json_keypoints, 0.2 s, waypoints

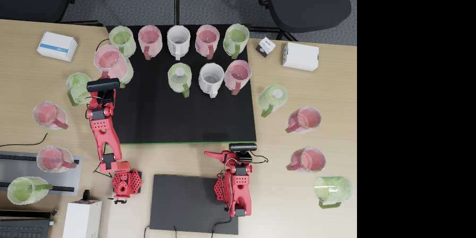R 112 -179 51, 42 3 -91, -11 -99 -8, 116. L 297 258 237, 85 18 -49, 20 -98 0, 12. Camera 2 0 919, 25 1 -97, 6 -100 0
{"right": {"points": [61.7, -181.7, 160.2, 119.8, -111.6, 56.7, 104.7, -245.9, 46.0]}, "left": {"points": [194.4, 236.4, 295.9, 300.1, 241.7, 237.1, 293.5, 273.4, 237.1]}}

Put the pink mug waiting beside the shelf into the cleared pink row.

{"left": {"points": [213.7, 214.7, 297.3, 318.8, 216.9, 238.6, 316.5, 236.7, 238.6]}}
